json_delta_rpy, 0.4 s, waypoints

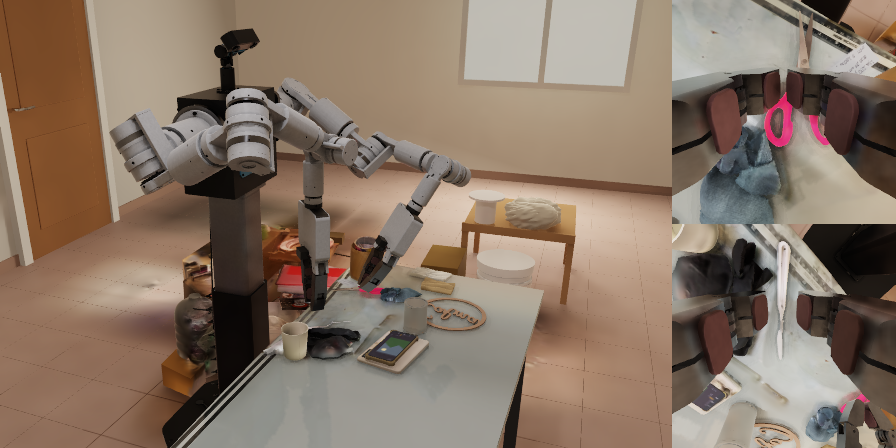R 342 -204 80, -1 0 -100, -61 79 1, 41. L 403 61 20, -45 -26 -86, -49 87 -1, 21. Camera 939 -1681 895, -32 88 -34, 94 34 0

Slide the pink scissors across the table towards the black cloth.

{"right": {"position": {"x": -1.1, "y": -0.7, "z": -0.7}, "rotation": {"roll": -0.2, "pitch": 0.2, "yaw": -0.2}}, "left": {"position": {"x": -2.5, "y": -4.8, "z": -0.7}, "rotation": {"roll": -0.5, "pitch": 0.0, "yaw": 1.4}, "grip": 0.21}}
